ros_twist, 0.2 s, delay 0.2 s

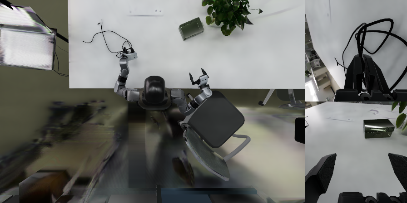R 164 -285 166, 89 35 -29, 35 -94 -3, 82. L 339 213 83, 73 4 -68, -67 -11 -73, 3. Camera -4 17 1333, -3 0 -100, 0 -100 0

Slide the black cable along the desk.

right_twist: {linear: {x: 0.000, y: 0.000, z: 0.000}, angular: {x: 0.00, y: 0.00, z: 0.00}}
right_gripper: {position: 0.082}
left_twist: {linear: {x: 0.020, y: -0.182, z: -0.024}, angular: {x: -0.08, y: -0.01, z: 0.28}}
left_gripper: {position: 0.000}
